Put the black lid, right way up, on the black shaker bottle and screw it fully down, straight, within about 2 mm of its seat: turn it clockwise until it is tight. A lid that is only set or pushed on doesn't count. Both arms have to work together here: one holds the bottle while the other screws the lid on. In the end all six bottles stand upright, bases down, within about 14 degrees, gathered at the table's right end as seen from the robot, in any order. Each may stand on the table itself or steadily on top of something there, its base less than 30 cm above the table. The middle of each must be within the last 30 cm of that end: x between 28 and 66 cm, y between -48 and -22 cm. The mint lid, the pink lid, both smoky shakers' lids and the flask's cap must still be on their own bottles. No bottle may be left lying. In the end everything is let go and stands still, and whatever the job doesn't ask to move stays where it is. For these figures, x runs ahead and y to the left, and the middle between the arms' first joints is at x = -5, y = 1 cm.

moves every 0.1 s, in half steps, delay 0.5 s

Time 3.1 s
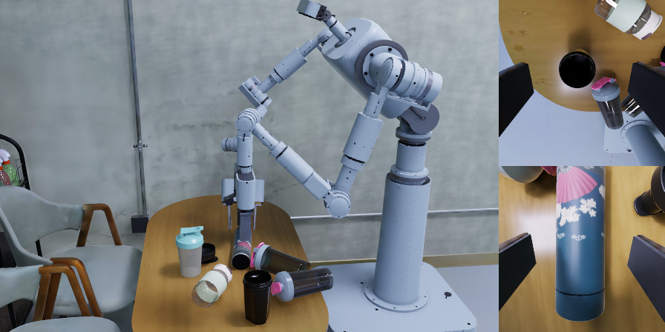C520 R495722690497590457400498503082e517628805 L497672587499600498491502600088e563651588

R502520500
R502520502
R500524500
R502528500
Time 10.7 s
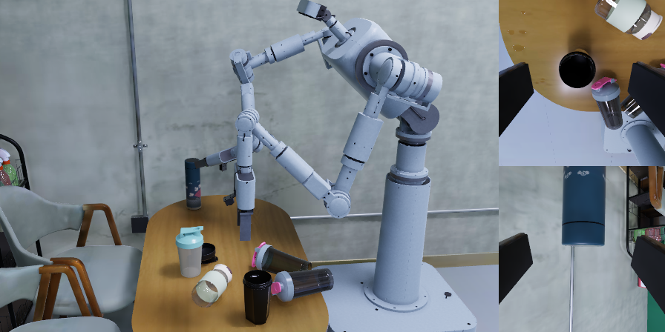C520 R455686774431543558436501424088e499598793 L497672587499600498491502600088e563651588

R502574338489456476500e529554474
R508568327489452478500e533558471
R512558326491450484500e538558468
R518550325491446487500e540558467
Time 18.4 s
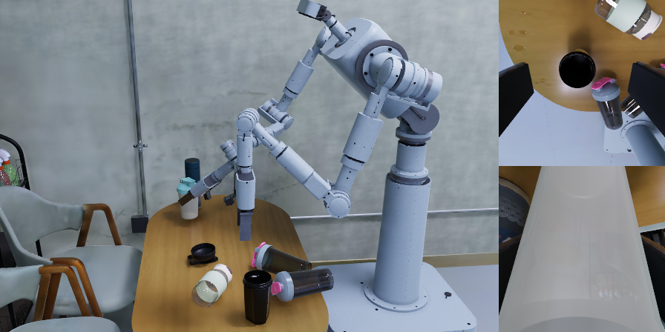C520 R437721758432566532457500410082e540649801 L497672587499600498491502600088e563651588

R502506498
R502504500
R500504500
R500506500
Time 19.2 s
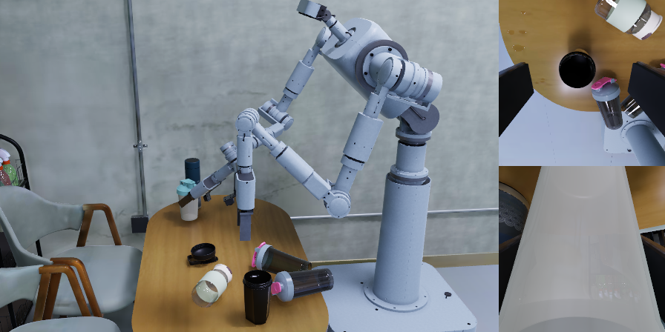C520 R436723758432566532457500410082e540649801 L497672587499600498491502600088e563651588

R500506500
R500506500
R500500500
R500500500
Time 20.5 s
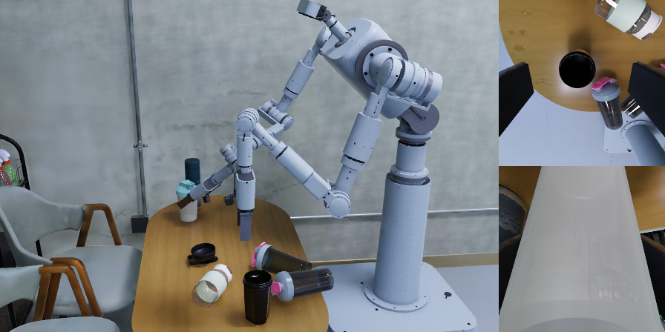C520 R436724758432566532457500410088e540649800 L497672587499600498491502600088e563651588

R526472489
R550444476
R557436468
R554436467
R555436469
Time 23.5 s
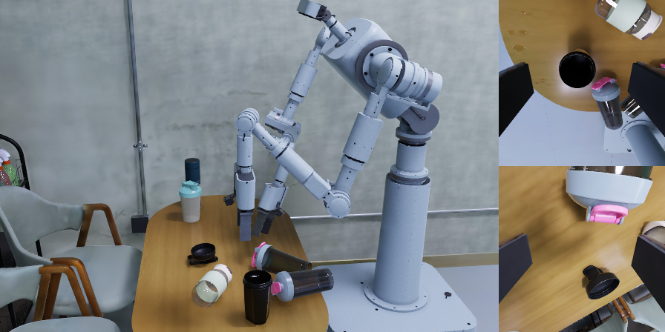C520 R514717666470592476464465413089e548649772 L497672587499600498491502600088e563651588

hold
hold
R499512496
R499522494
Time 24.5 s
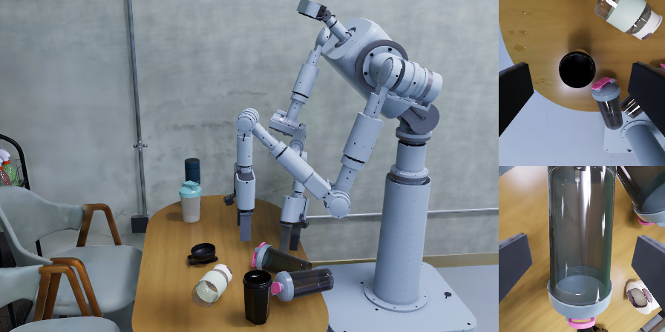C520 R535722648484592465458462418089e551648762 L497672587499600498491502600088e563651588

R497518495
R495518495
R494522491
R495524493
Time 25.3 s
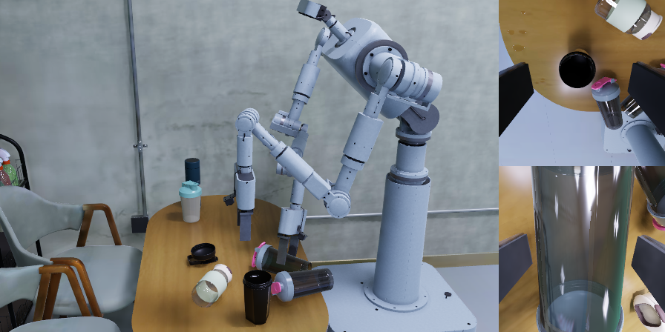C520 R533731645484592465458462417089e553647758 L497672587499600498491502600088e563651588

R500500500500500500460
R500500500500500500460
R500500500500500500460
R500460500
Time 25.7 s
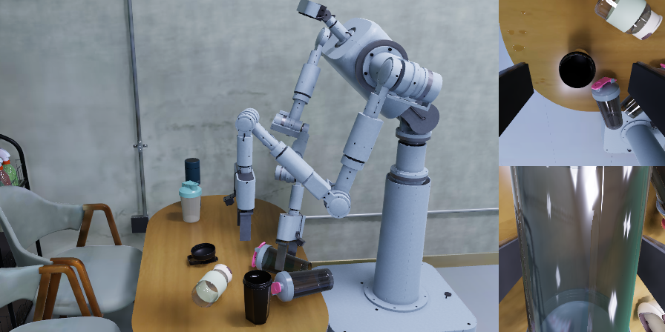C520 R532735644484592465458462417084e554646756 L497672587499600498491502600088e563651588

R500420500
R499408496
R499406496
R500408498
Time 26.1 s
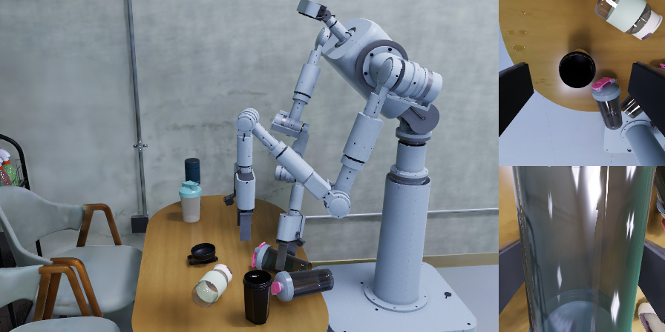C520 R532735644484592465458462417080e554646756 L497672587499600498491502600088e563651588

R497406496
R497406496
R498408498
R499406496
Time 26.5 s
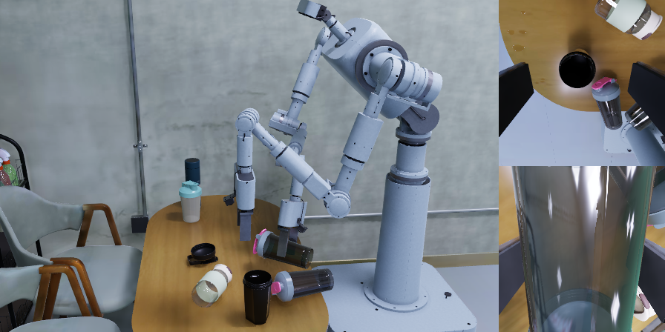C520 R533720644484593466458463417080e551645757 L497672587499600498491502600088e563651588

R499408496
R499446496
R497486496
hold
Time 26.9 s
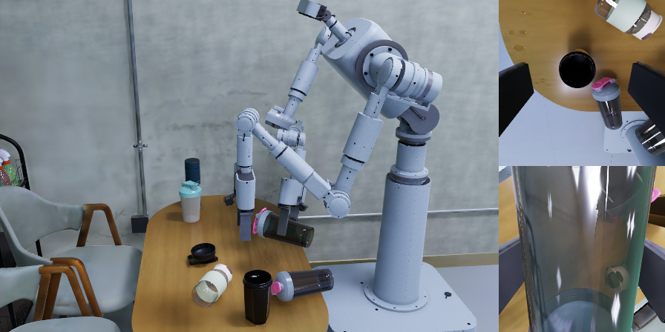C520 R532701645484593466458463417080e546642757 L497672587499600498491502600088e563651588

hold
R484524532509502506490e495504513
R435582621533510520490e477510547
R376632735557520538490e455514593
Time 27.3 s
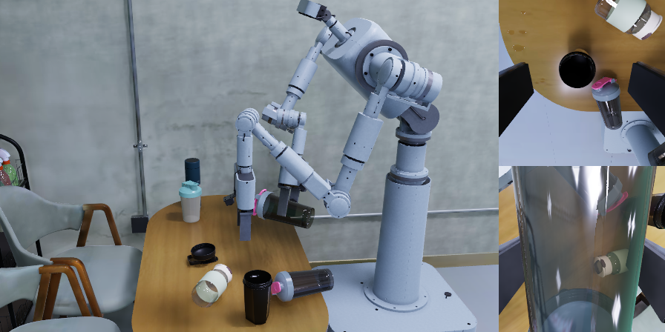C520 R532685644484592465459462418080e543639755 L497672587499600498491502600088e563651588

R332634830574526553490e442512630
R398572712547516531490e466504582
R395534731548516537490e465496591
R354508841569524558490e453488634
R408500724544516536490e471490589
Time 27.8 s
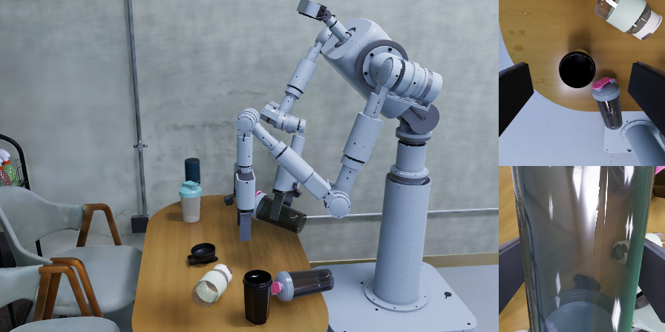C520 R523697662472595483457472414080e540640761 L497672587499600498491502600088e563651588

R434474689537514533490e478484576
R427448725546516544490e476478593
R448458668533510530490e484482575
R483482558510502510490e494492530
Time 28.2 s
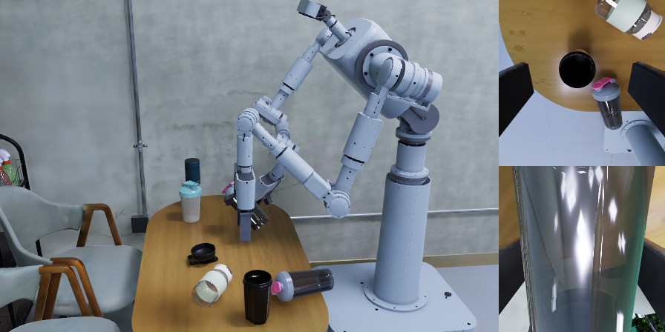C520 R495712722443577530448495415080e531641782 L497672587499600498491502600088e563651588

R498496509
hold
hold
hold
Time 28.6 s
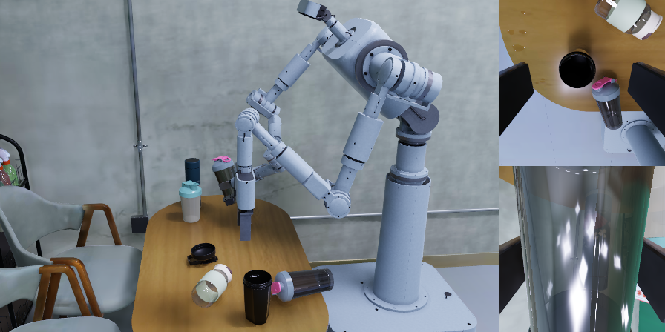C520 R478706768431544557438505422080e526637802 L497672587499600498491502600088e563651588

R495506507502502502490e502502498
R488520521505504507490e509510494
R482536540507506515490e518518490
R479546557512506520490e526524487
R477546568515504524490e529526484
R481540567515500524490e531526484
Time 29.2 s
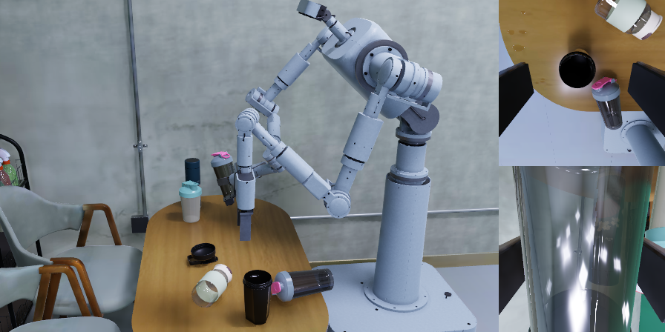C520 R476704773430540559437505422080e526637804 L497672587499600498491502600088e563651588

R484532562516498519490e530524486
R489522549513498514490e526520487
R494512530508500509490e515512491
R500506510e507504495
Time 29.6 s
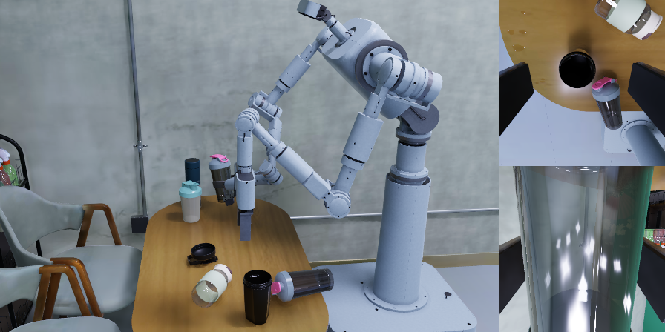C520 R471712782428527564434502425080e529640803 L497672587499600498491502600088e563651588

hold
hold
hold
hold
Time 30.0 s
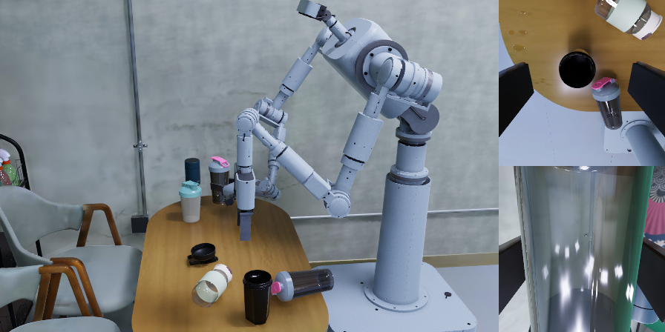C520 R469718794425511565434501424080e534645800 L497672587499600498491502600088e563651588

R498512500
R498524500
R500526498
R502522500
R502510498500498500514
R502502498498498500510
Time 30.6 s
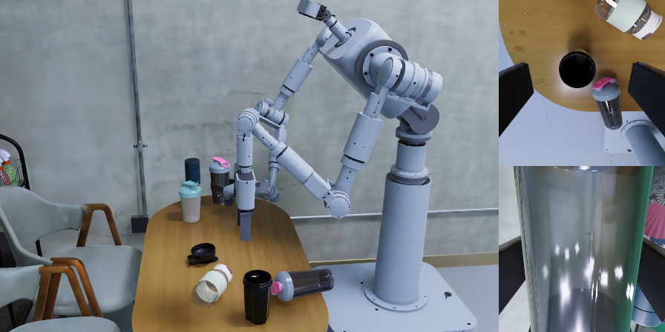C520 R468719795425510565435500424080e536646798 L497672587499600498491502600088e563651588

R502502500498500500506
hold
hold
hold
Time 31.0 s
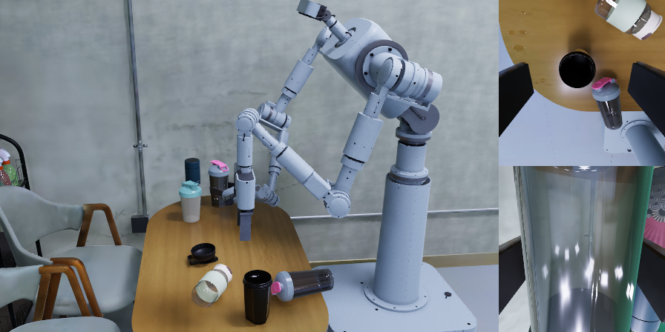C520 R467723795425509565435500424081e538647795 L497672587499600498491502600088e563651588

R521474482
R542446465
R544436463
R543438461
R545440458
R546438456
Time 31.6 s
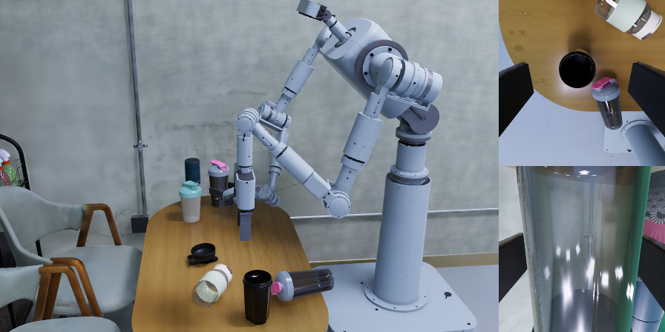C520 R469722794425509565435500424090e537647796 L497672587499600498491502600088e563651588

R524434475
R505428493
R498424498
R496424499
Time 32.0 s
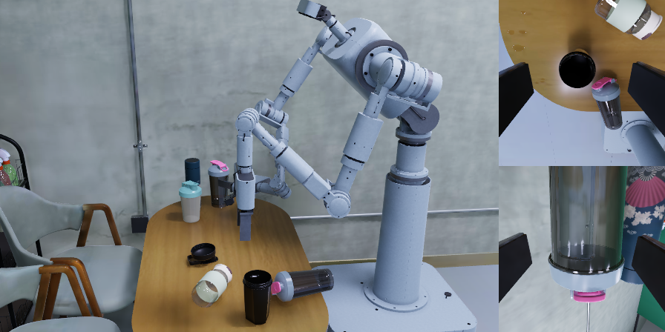C520 R480709786425509565435500424090e534645800 L497672587499600498491502600088e563651588

R496424501
R498424500
R498458498
R498490498
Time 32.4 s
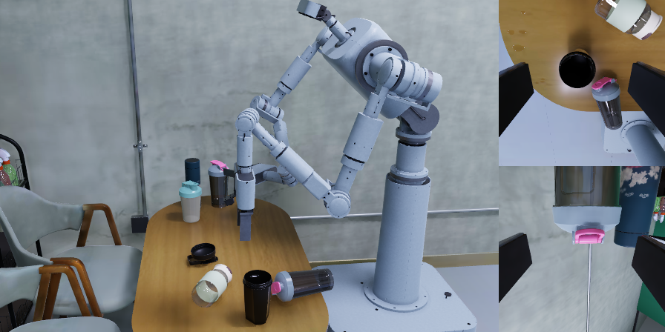C520 R484694781425510565435500424090e529640802 L497672587499600498491502600088e563651588

hold
hold
L496500503500502500500e498500500
L491506506498510500500e496498501
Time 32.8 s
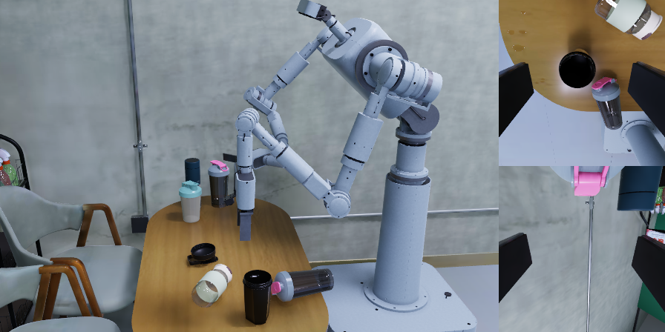C520 R484678781424510565435499424090e522634805 L497672587499600498491502600088e563651588

L484514511496522499500e496498499
L475520519494532499500e493496497
L468524523492540500500e491496498
L465532527491548498500e489494498
L465538529489554496500e487494496
L464542532487558495500e487492496
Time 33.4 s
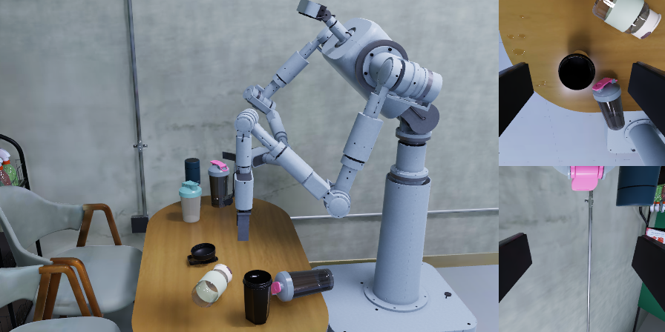C520 R484677781424510565435499424090e521633805 L496674589499600498498502600088e563651588

L464548536484562493500e485492497
L464552536484566493500e487492498
L468556535484568493500e487494498
L472558534482570491500e487492498
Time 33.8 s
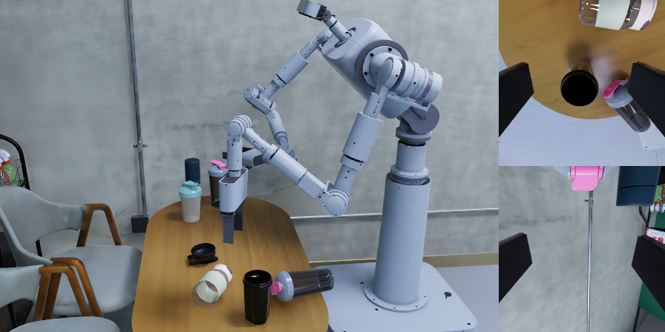C520 R484677781424510565435499424090e521633805 L489680594498600492531508595088e561650588

L473560530480570490500e485492499
L477558527479568488500e486492501
L482558524481566487500e486492501
L486554519481560487500e489494498
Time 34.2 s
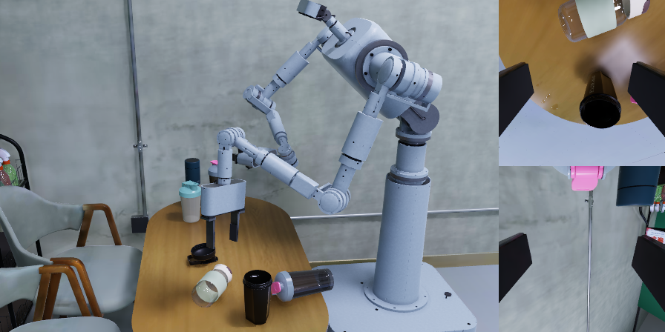C520 R484677781424510565435499424090e521633805 L481691602496598482573515567088e558649588

L489550515481554487500e490494500
L490544510484550489500e492496500
L493538507486542491500e496496499
L495532505488532492500e496496499
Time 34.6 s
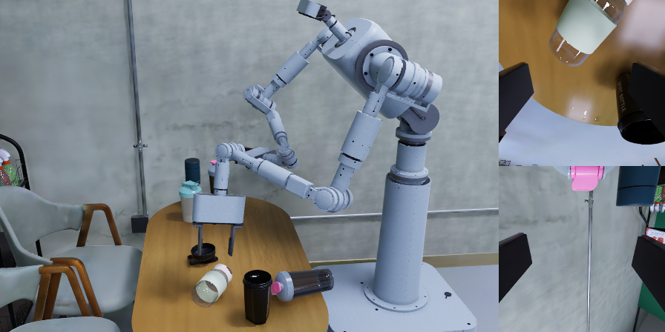C520 R484677781424510565435499424090e521633805 L475704608491596472597514517088e555647588

L496522503491524494500e496498499
L498512500495514497500e498500498
Le500500498
hold
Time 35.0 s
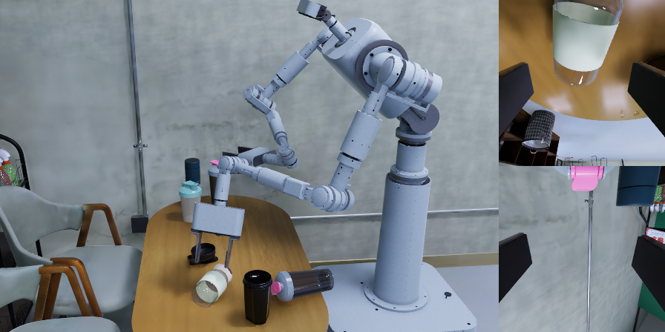C520 R484677781424510565435499424090e521633805 L472714611486592465597505475088e553646588

hold
hold
hold
L502512498
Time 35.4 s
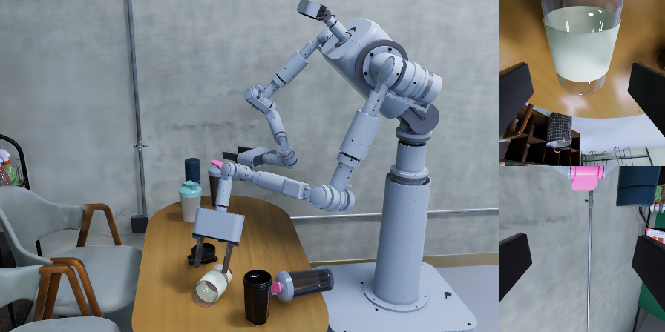C520 R484677781424510565435499424090e521633805 L471718612483591462592500460088e553645588

L501524496
L499526494e520520527
L499516496e525522534
L503518504
L503526504
L502528500
L500528500e513512524
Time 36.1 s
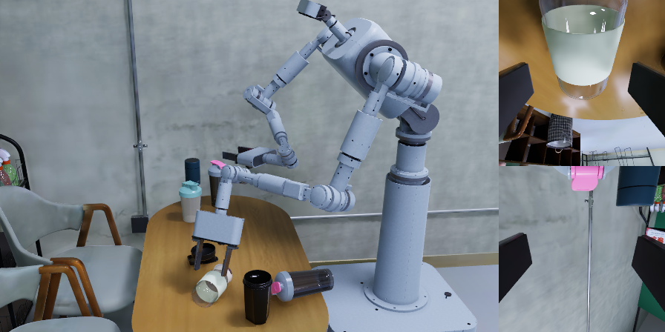C520 R484677781424510565435499424090e521633805 L471721610482590461592500460088e554646588

L502520502e516514527
L505522503
L500526502
L500528500
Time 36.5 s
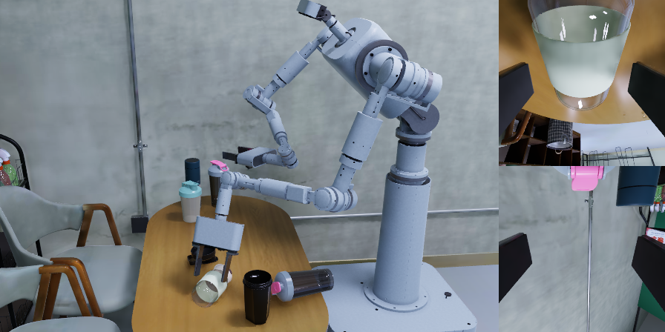C520 R484677781424510565435499424090e521633805 L471726610483591462592500460088e556649592

L500528502
L502518500e511508522
L502506500498500500460e510508520
L502502502500500500460
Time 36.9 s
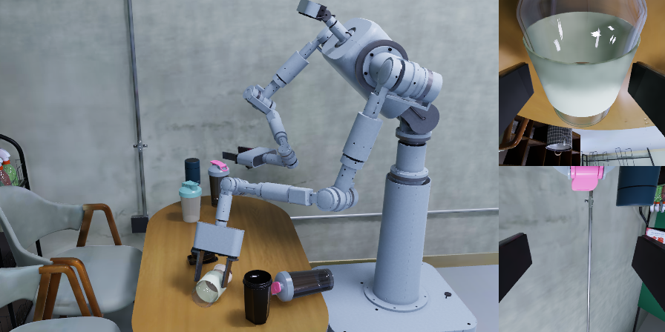C520 R484677781424510565435499424090e521633805 L471731610483591462592500460088e558651596

L500500502500500500460
L500500500500500500460
L498500500500500500460
L500460500
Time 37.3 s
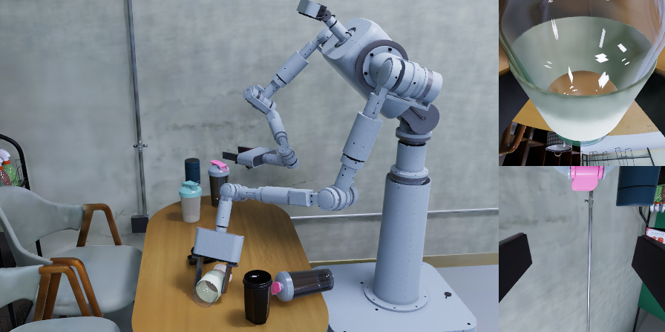C520 R484677781424510565435499424090e521633805 L471735610483590461592500460084e559651598

L500420500
L498410498
L496410501
L496406503e498500513
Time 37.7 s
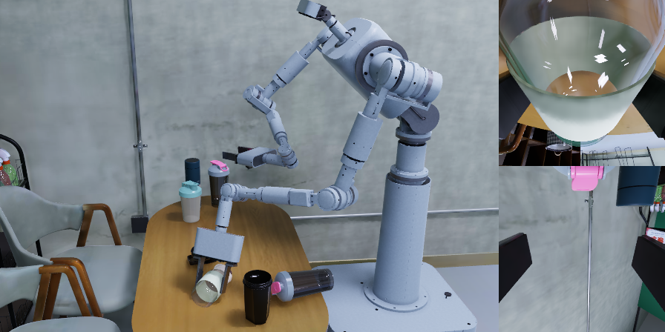C520 R484677781424510565435499424090e521633805 L471735610482590461592500460080e560652598

L496408503e496500519
L498412502
L496410501
L496408501
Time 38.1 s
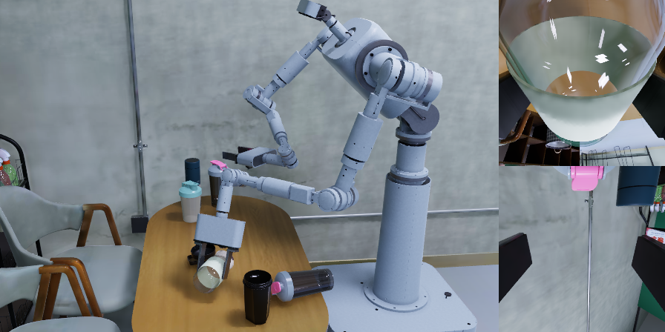C520 R484677781424510565435499424090e521633805 L472720611484591461592499460080e560651597

L496406503e478486521
L495446503e487494519
L495488505
L498500500
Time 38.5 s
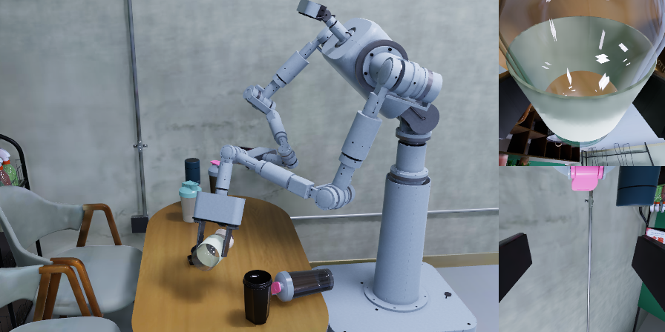C520 R484677781424510565435499424090e521633805 L472701610484591461592499460080e558650599

hold
hold
L500470500
L500440500
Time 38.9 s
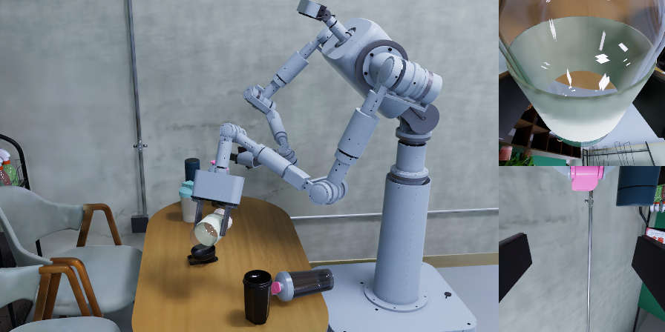C520 R484677781424510565435499424090e521633805 L471686611483591461591500460080e554648601

L496460501
L496490501
hold
hold
hold
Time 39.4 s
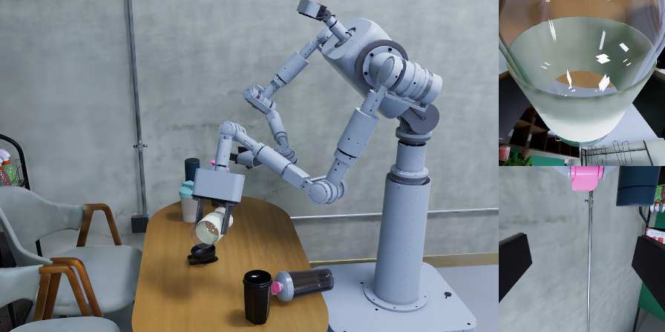C520 R484677781424510565435499424090e521633805 L472682610484591461592499460080e553647601

L501508506502502500490e502502500
L501526524508504500490e511508502
L504550548516506501490e519514504
L510570571526508499490e530520506
L517586595534508497490e538526509
L528596619540506498490e549530511
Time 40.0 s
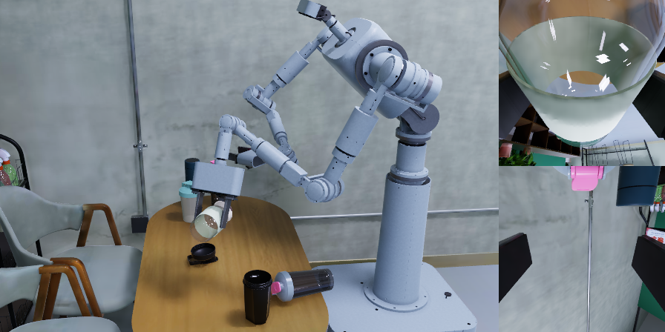C520 R484677781424510565435499424090e521633805 L471679611483591461592500460080e552647602

L542598638546504497490e557532509
L555594652552502496490e565534509
L568582664558496493490e572534512
L577566668559490490490e574530514
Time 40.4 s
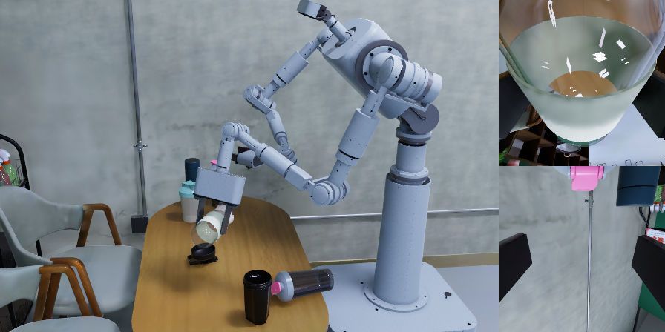C520 R484677781424510565435499424090e521633805 L472691623481595477589507455080e557650602

L581548667561486488490e578528513
L583528659562480485490e580524512
L578508645560476484490e582522512
L568494627557474480490e578516513
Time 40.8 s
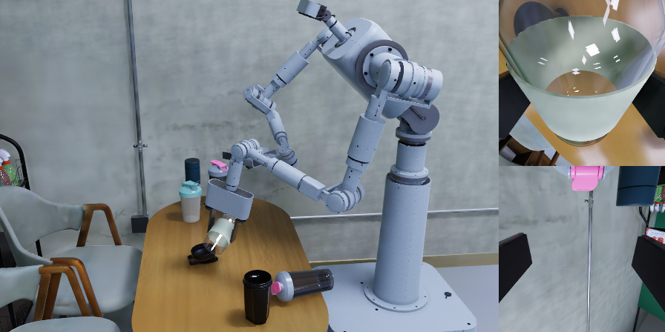C520 R484677781424510565435499424090e521633805 L480711655482597514589523460080e569656604

L558484607553472479490e572512512
L548478586547470480490e571510510
L538476568543470479490e565506509
L528480547535474481490e555504507
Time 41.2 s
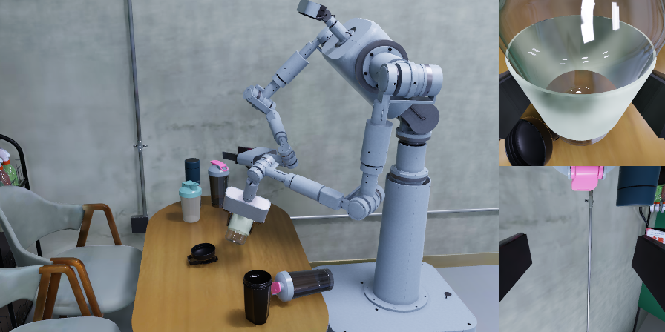C520 R484677781424510565435499424090e521633805 L498719695484578560595529489080e587662607

L519482533527478484490e542502508
L512488520520484488490e532500506
L508496511511492494490e519500502
L503498504e508500500
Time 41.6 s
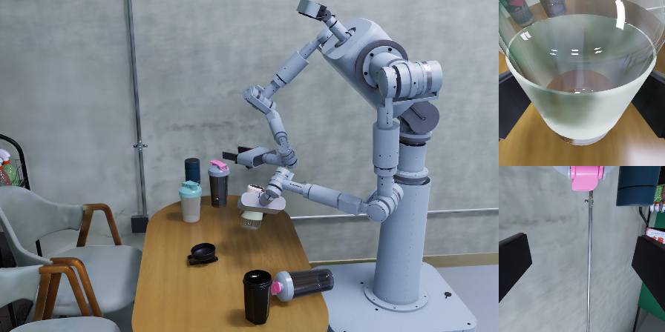C520 R484677781424510565435499424090e521633805 L506715713478557579598516516080e600665609

hold
hold
hold
hold
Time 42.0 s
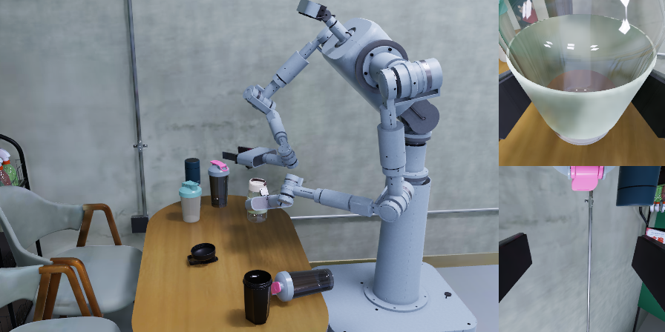C520 R484677781424510565435499424090e521633805 L510711721472544585595501531080e608665611

L500512502
L500524502
L502528500
L500528500
L500520500e485500478
L502520500e483500477
L502526498
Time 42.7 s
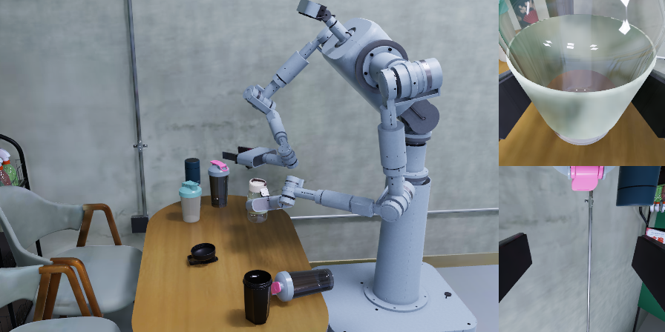C520 R484677781424510565435499424090e521633805 L511713721471543586595500532080e608665611

L500528498
L500526500
L500518500
L500520500500498498490
